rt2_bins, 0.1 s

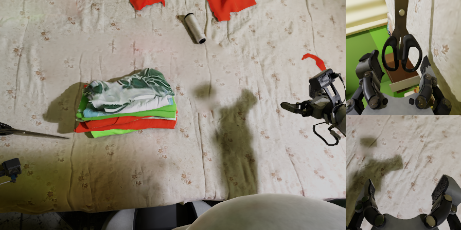R 419 -343 163, 66 36 -66, 48 -87 0, 121. L 345 558 65, 93 -26 -26, -20 23 -95, 81. Camera 148 198 854, 28 -19 -94, -6 -98 18

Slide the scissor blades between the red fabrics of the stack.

0 128 128 128 128 128 128 2 134 128 128 128 125 128 170
